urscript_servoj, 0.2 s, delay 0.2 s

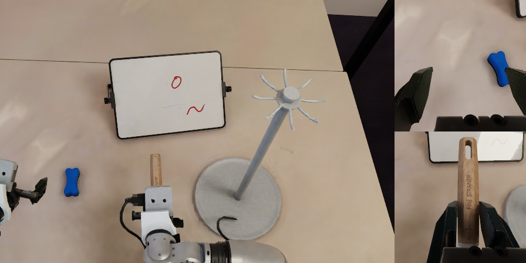R joints -64 -24 73 -14 87 6 -89, 336 11 114, 90 4 -43, 6 -100 2, 23. L joints -24 64 -7 13 -57 35 -18, 379 288 93, 81 -19 -55, -22 -98 2, 81. Camera 10 22 917, 51 -11 -85, -3 -99 11
servoj([-1.1196, -0.4185, 1.2768, -0.2453, 1.5152, 0.0997, -1.5447]) # right
rq_move(182) # right
servoj([-0.4156, 1.1119, -0.1138, 0.2203, -0.9863, 0.6161, -0.3138]) # left
rq_move(3) # left

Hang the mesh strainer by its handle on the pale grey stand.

servoj([-1.0072, -0.7696, 1.3166, -0.7004, 1.1348, 0.0451, -1.5636]) # right
rq_move(255) # right
rq_move(0) # left
